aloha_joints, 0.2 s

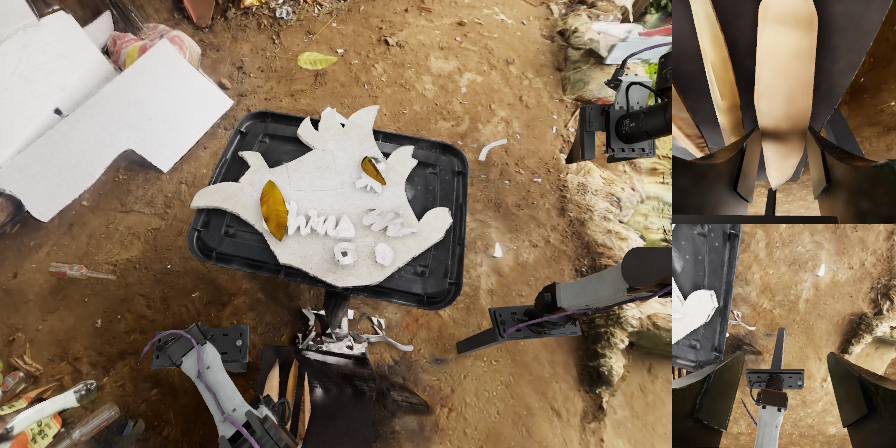R joints -12 86 109 -87 -6 -10, 274 -446 307, 45 1 -89, -1 -100 -2, 87. L joints -141 153 35 35 9 42, -157 277 -244, -19 4 -98, 7 100 3, 46. Camera -137 146 910, 43 -8 -90, -8 -100 5
[-2.460, 2.666, 0.614, 0.606, 0.156, 0.735, 0.53, -0.213, 1.502, 1.908, -1.525, -0.108, -0.170, 1.00]

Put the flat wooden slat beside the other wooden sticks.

[-2.460, 2.666, 0.614, 0.606, 0.156, 0.735, 0.68, -0.213, 1.502, 1.908, -1.525, -0.108, -0.170, 1.00]
